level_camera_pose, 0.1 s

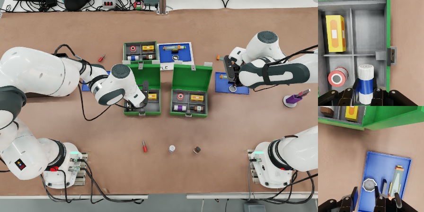R 396 914 474, 1 100 0, -10 0 99, 33. L -151 971 369, 0 100 0, -1 0 -100, 26. Camera 1034, -1 94 35, 100 1 0
R599729369501600500490500599033 L462743342500600500499500400026

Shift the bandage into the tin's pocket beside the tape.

R599728368501600500490500600034 L461745342500600500500500400000
